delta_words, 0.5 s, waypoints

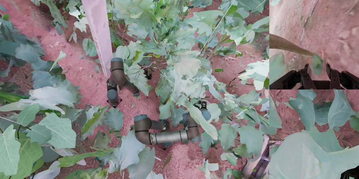R 604 1324 346, 33 86 38, -77 1 64, 88. L 155 1699 909, 24 75 61, -12 65 -75, 52. Camera 1758, 0 92 38, 100 0 0

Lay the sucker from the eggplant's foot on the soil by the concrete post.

L right 6 down 3 away 1 tipright 1 open 1
